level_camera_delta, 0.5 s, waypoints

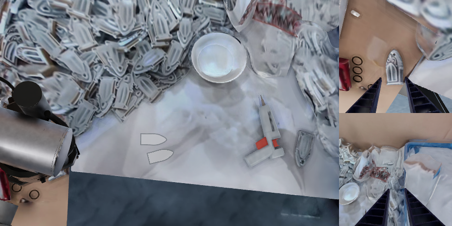R 481 557 257, -5 58 81, 100 2 5, 31. L -115 814 69, 0 100 0, 91 0 42, 48. Camera 832, 14 97 22, 99 -14 0

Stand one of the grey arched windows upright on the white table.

R500500500500500500499 L501507501500500500499
